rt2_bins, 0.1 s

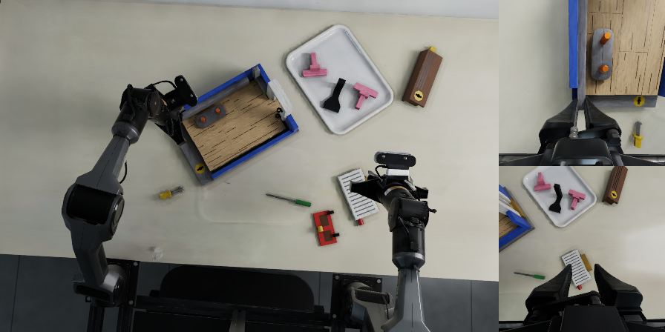R 281 -319 156, 40 0 -92, -2 -100 0, 41. L 411 180 58, 8 -19 -98, -83 -56 4, 12. Camera 127 -26 1315, 14 1 -99, 7 -100 0

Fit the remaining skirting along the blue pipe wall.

0 128 128 128 128 128 128 148 128 128 128 128 128 128 255
